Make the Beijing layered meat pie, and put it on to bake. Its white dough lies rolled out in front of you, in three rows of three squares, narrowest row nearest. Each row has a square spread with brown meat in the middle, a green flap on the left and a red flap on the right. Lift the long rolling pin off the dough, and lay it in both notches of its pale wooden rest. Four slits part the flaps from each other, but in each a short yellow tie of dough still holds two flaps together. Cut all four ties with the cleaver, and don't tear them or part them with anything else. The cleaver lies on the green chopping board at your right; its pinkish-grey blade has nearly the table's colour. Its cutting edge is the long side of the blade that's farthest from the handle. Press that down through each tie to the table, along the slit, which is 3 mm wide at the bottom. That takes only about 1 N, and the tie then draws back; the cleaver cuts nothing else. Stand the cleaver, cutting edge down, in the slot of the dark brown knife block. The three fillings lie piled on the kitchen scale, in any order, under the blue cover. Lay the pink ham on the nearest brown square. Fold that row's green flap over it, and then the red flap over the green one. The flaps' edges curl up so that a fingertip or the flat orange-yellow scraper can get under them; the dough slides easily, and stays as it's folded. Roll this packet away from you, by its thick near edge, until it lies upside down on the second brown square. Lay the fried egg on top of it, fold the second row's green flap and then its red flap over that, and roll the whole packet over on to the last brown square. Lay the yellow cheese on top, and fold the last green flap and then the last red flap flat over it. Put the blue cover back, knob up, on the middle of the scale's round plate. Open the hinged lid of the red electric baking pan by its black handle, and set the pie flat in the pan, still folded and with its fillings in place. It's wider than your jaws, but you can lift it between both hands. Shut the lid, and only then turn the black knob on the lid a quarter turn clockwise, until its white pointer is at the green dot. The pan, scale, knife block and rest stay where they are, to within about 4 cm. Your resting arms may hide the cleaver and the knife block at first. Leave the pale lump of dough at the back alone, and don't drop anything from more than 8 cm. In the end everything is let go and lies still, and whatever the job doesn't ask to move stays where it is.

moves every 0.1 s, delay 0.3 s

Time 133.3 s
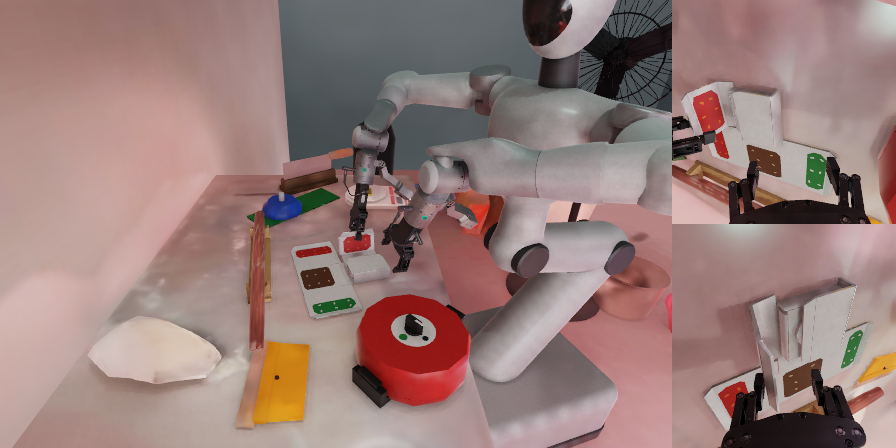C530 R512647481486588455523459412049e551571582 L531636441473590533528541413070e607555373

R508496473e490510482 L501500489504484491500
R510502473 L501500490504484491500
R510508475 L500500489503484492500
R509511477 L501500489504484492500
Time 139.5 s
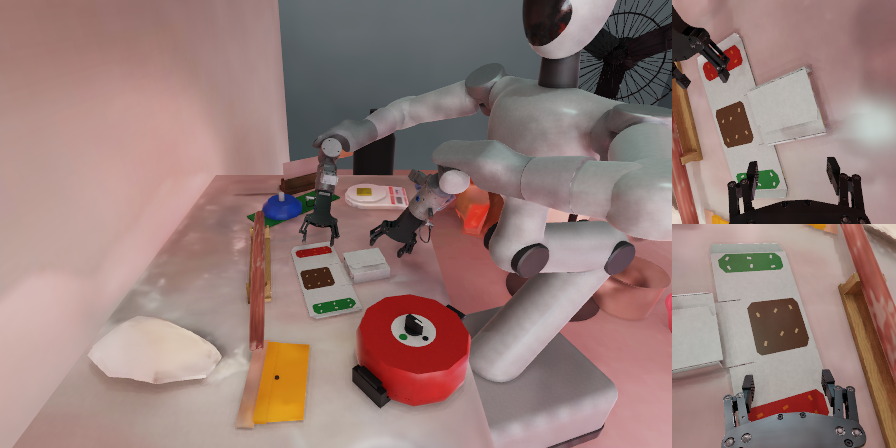C530 R486651479489568427402480496069e553589579 L528640456456586525589545502070e602564376

R498507498497508493500 L500512522501493501500
R499505498498505496500 L500507513501496500500
R499504499499504496500 L499507510501497500500
R499504498499504496500 L497508507500496501500
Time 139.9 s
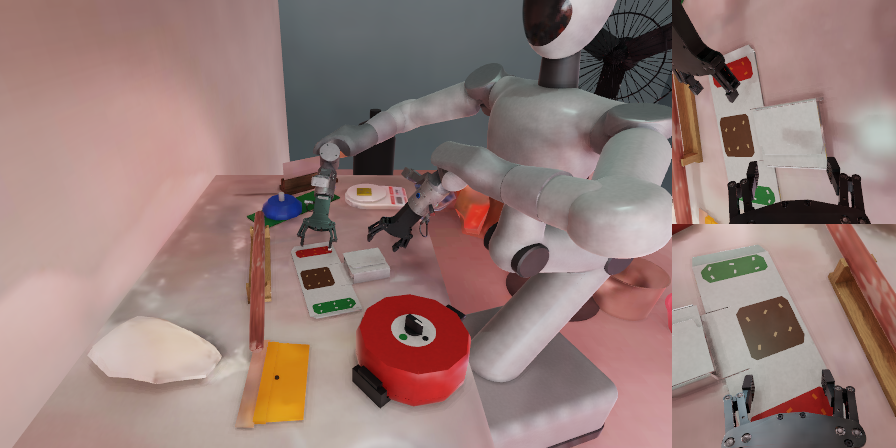C530 R485654479486566426401489509069e554592578 L527643465450584521586549513070e595574381

R498503498498504497500 L500509509500497501500e493506509
R499503498498504497500 L500507507501497500500e493501507
R500503499499503497500 L498504504
R500503499499502497500 L498504504500498501500
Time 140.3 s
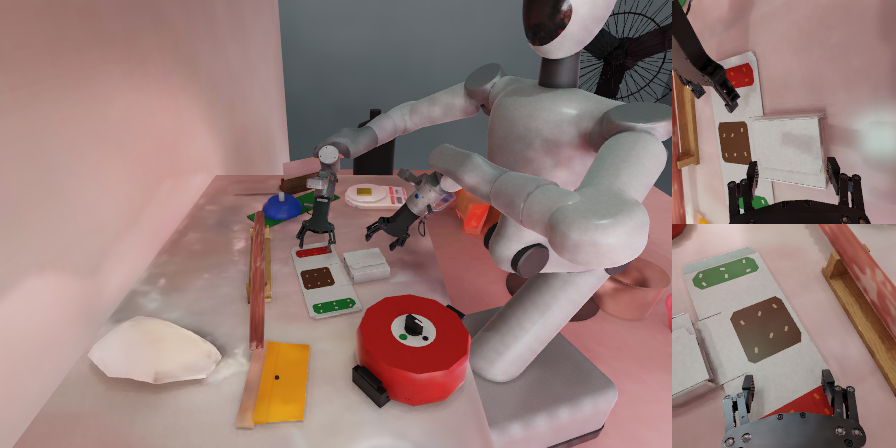C530 R484655478485565425401494515069e554593577 L526645470447583519585550518070e592580385

R499502499499503497500 L499505504
R500502499500503498500 L501506505500498500500
R500502498500502498500 L499504503
R501501498 L501503503e495495503
